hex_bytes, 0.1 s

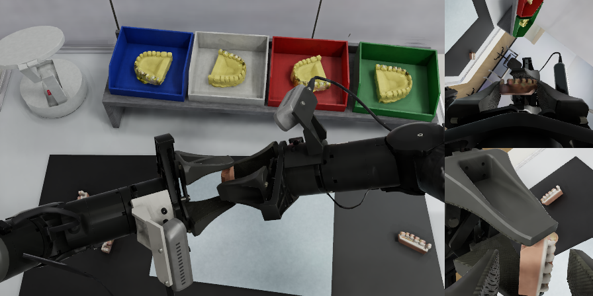R 7 545 251, -90 43 8, 31 51 80, 43. L -3 545 247, 92 17 36, -8 -81 58, 51. Camera 770, -1 88 48, 100 1 0

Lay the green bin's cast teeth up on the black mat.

8037FE77F8008008009058008008008008008009A1
